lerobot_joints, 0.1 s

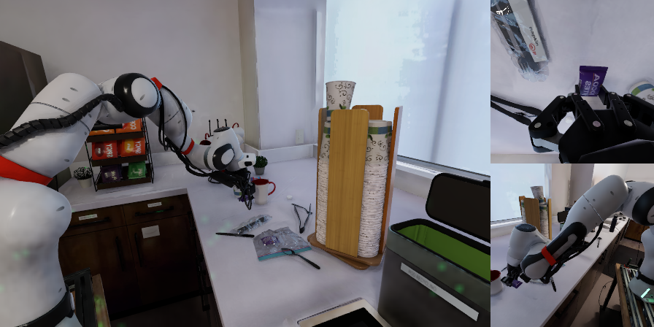R joints 34 43 -14 -94 8 158 16, 718 281 72, 34 5 -94, -4 100 4, 39. Camera 130 -562 511, 55 79 -27, 81 -58 -5
{"j1.pos": 34.5, "j2.pos": 42.7, "j3.pos": -13.8, "j4.pos": -94.4, "j5.pos": 8.1, "j6.pos": 157.6, "j7.pos": 16.4, "grip.pos": 45}

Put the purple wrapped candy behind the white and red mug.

{"j1.pos": 37.2, "j2.pos": 54.9, "j3.pos": -17.1, "j4.pos": -76.6, "j5.pos": 6.6, "j6.pos": 149.4, "j7.pos": 25.5, "grip.pos": 0}
